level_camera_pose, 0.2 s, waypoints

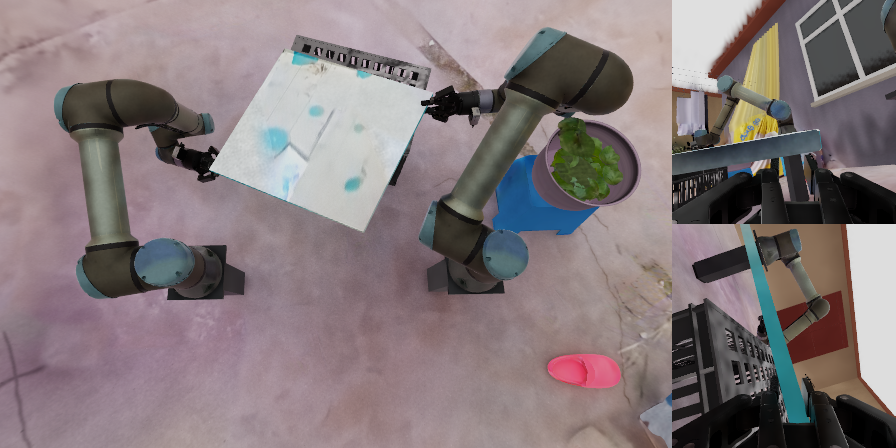R 291 1073 688, -100 3 -7, -5 -95 31, 26. L -397 1168 503, 86 -34 -38, -34 18 -92, 29. Camera 1465, 0 97 25, 100 0 0
R573768422400503493495405531026 L401792376586466462466518408029

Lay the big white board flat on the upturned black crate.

R573768423400503493495405531000 L401791377585466460465518408029
